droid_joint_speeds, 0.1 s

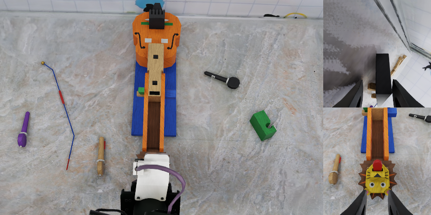R joints 79 98 79 -57 49 73, 195 14 172, 78 -1 -62, -1 -100 0, 23. L joints 57 82 13 26 33 -85, 231 499 23, 79 23 -57, 39 51 76, 31. Camera 1 8 841, 47 -2 -88, 1 -100 2

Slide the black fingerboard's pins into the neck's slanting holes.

[0.00, 0.00, 0.00, 0.00, 0.00, 0.00, 0.75, 0.01, 0.00, 0.00, -0.01, 0.01, 0.01, 0.65]
